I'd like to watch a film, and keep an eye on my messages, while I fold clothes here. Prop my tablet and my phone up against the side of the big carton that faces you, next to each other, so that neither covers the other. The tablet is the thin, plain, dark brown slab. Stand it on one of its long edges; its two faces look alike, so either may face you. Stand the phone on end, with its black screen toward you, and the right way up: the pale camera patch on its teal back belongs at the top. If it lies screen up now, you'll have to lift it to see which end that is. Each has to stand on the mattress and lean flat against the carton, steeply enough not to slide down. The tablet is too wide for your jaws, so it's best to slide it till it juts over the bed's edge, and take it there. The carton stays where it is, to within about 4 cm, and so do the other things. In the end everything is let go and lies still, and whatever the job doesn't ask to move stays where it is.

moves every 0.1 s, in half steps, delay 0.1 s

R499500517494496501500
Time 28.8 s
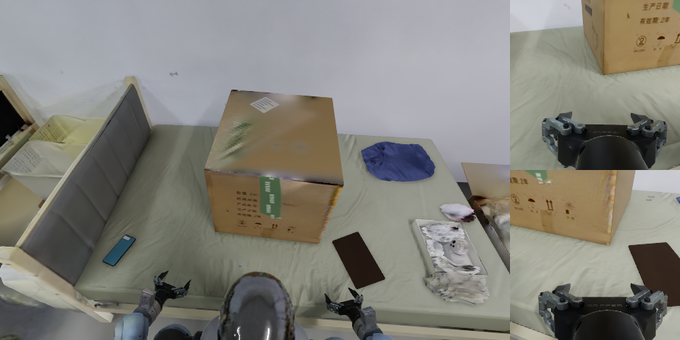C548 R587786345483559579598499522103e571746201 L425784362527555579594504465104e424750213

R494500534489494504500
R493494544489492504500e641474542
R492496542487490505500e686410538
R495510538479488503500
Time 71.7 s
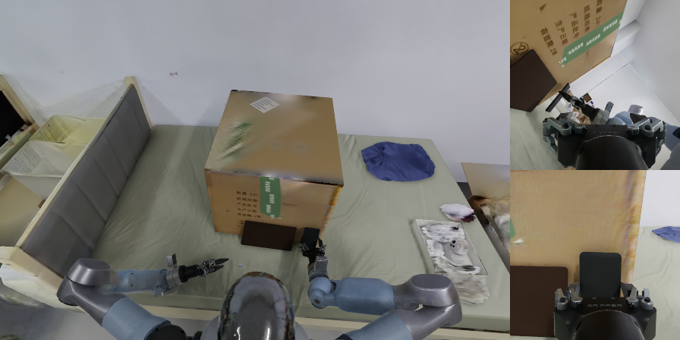C548 R569779403508536593600502490071e631699309 L478763366595474515488422439102e373704322

R519550528
R512532523
R511520514
R506510506
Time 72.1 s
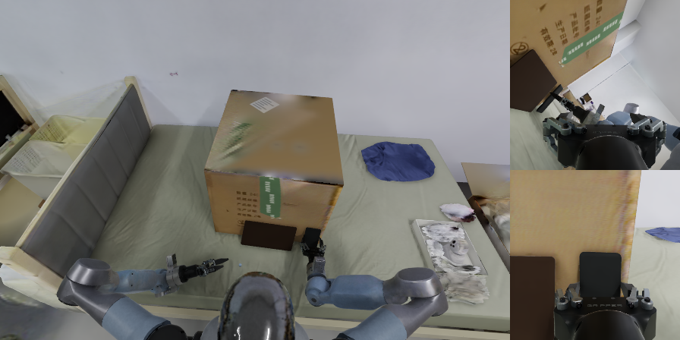C548 R571787407512534593599500487071e628704315 L478763366595474515488422439102e373704322

R507506503
R505506501
R505506501
R505506501
R505506501
R505506501
R505506501
R505506501
R505506501
R505506501
R505506501
R505506501
R505506501499500498518
R505506501499500498518
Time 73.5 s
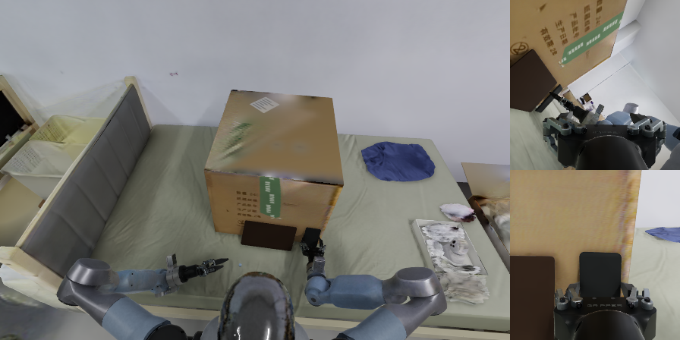C548 R571787408512533593599501487071e627704316 L478763366595474515488422439102e373704322

R507506500499502498515
R506504499499502498506
R504504500
R504502500
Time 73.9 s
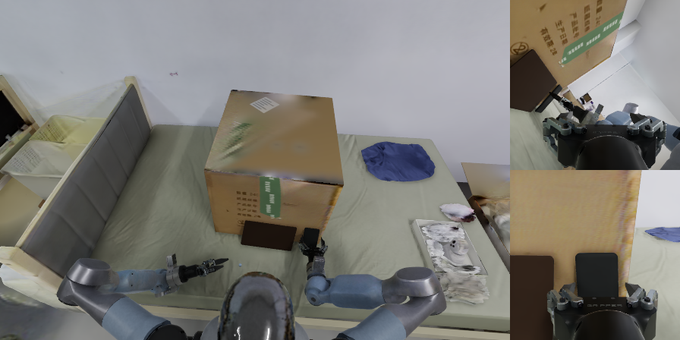C548 R572788408513534593599500487087e628704315 L478763366595474515488422439102e373704322

R502502499
R499488475500500500508
R495476452500500500508
R489466442500498500507
R485458444
R491474466
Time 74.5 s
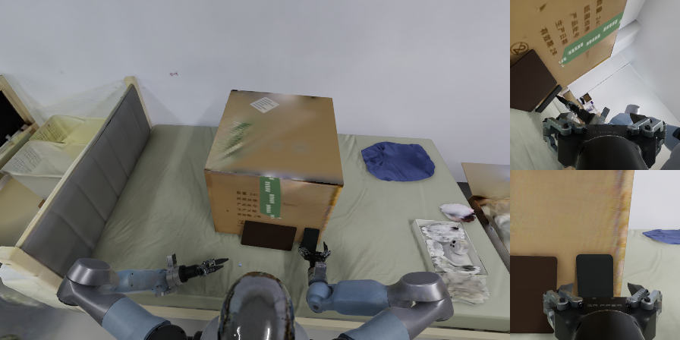C548 R572783400513533594599499487095e630703312 L478763366595474515488422439102e373704322

R493490488
hold
hold
hold
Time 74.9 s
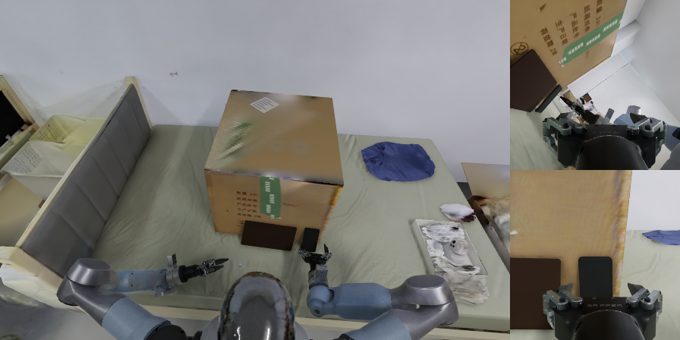C548 R571781397512533594599499487095e631702309 L478763366595474515488422439102e373704322

hold
hold
hold
hold
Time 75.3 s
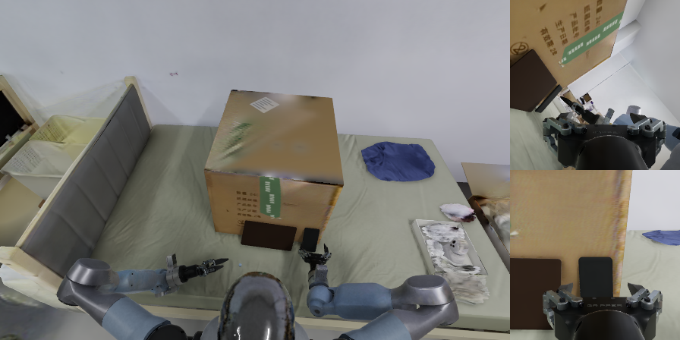C548 R571780397512533594599500487095e631702309 L478763366595474515488422439102e373704322

hold
hold
hold
hold
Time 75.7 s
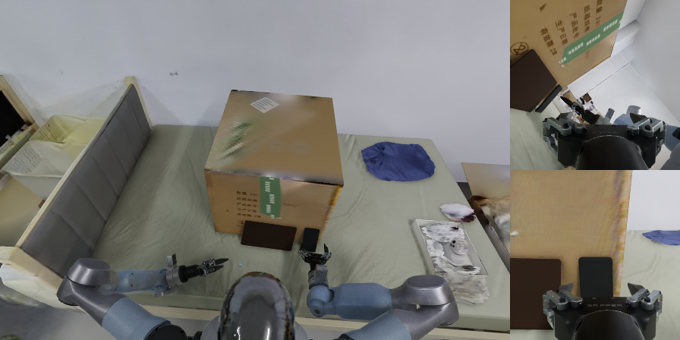C548 R571780397512533594599500487095e631702309 L478763366595474515488422439102e373704322

hold
hold
hold
hold
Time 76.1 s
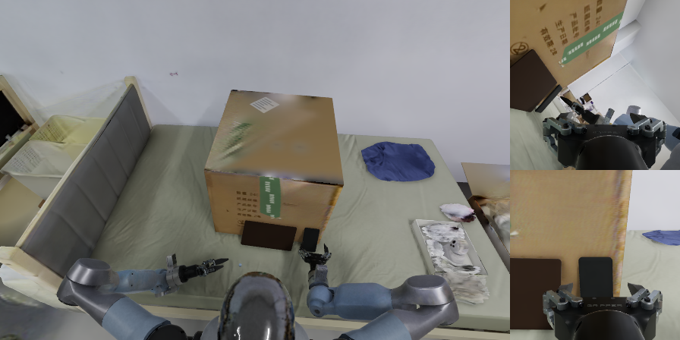C548 R571780397512533594599500487095e631702309 L478763366595474515488422439102e373704322

done
